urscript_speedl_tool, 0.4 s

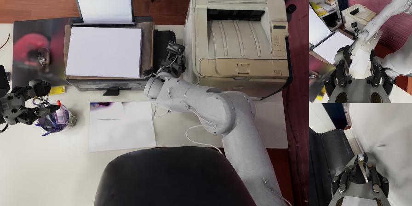R 113 903 413, 38 50 78, 91 -5 -42, 16. L -273 561 144, 84 36 41, 49 -16 -86, 55. Camera 1017, 0 97 23, 100 0 0

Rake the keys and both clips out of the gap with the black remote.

speedl(in_tool([-0.002, -0.001, -0.004, 0.00, 0.01, -0.01]), a=5) # right
rq_move(255) # right
speedl(in_tool([0.000, 0.000, 0.000, 0.00, 0.00, 0.00]), a=5) # left
rq_move(137) # left
